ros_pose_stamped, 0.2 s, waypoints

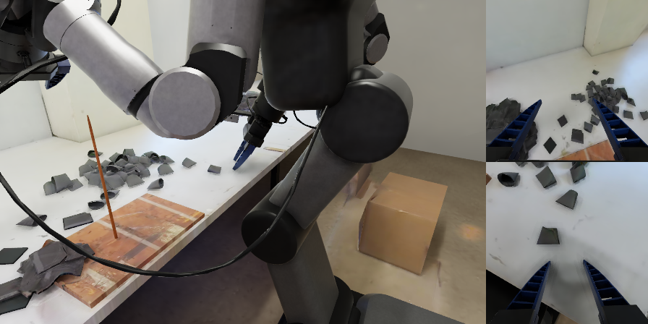R 200 -110 4, 45 25 -86, 48 -88 0, 65. L 441 311 264, 79 -23 -57, -30 -95 -3, 102. Camera -209 598 352, 44 -81 -39, -88 -48 0
right_pose: {position: {x: 0.2001, y: -0.1095, z: 0.0039}, orientation: {x: -0.934, y: -0.241, z: -0.257, w: 0.068}}
right_gripper: {position: 0.0651}
left_pose: {position: {x: 0.4405, y: 0.3110, z: 0.2645}, orientation: {x: 0.875, y: -0.140, z: 0.460, w: 0.057}}
left_gripper: {position: 0.1022}

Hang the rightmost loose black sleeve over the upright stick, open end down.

right_pose: {position: {x: 0.2154, y: -0.0828, z: 0.0233}, orientation: {x: -0.930, y: -0.256, z: -0.255, w: 0.071}}
right_gripper: {position: 0.0641}
